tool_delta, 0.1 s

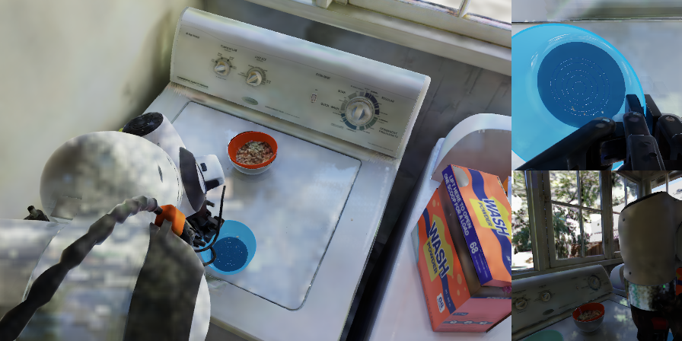R -105 860 480, 22 98 -4, -86 21 46, 3. Camera 908, 0 79 61, 100 0 0

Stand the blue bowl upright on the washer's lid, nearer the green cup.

R494493501502499501497
